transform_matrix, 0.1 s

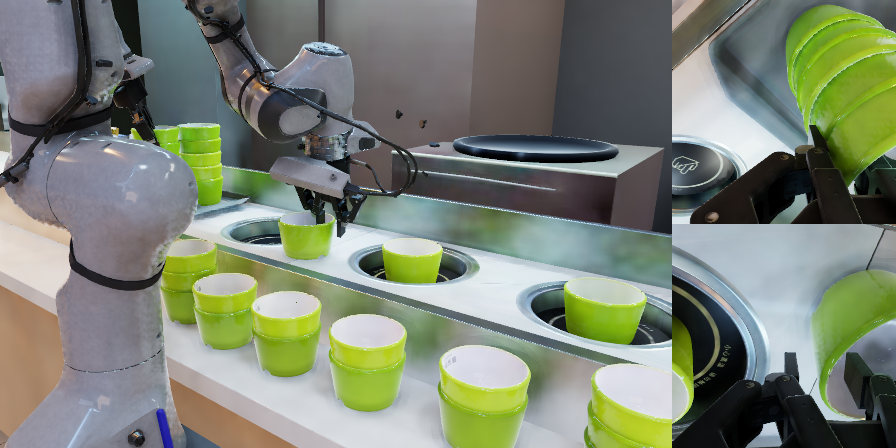R 489 -282 58, 30 21 -93, -20 97 16, 40. L 470 233 170, 37 -8 -92, 60 78 18, 17. Camera -308 -920 345, 76 60 -27, 62 -79 0
right matrix: -0.932 -0.202 0.301 0.489 -0.141 0.967 0.213 -0.282 -0.334 0.156 -0.930 0.058; gripper: 0.040
left matrix: -0.703 0.605 0.375 0.470 0.626 0.776 -0.077 0.233 -0.338 0.180 -0.924 0.170; gripper: 0.017

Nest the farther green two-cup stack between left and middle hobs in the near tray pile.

right matrix: -0.931 -0.203 0.302 0.490 -0.141 0.967 0.214 -0.282 -0.335 0.156 -0.929 0.057
left matrix: -0.706 0.601 0.373 0.471 0.623 0.779 -0.077 0.232 -0.337 0.178 -0.925 0.170; gripper: 0.000
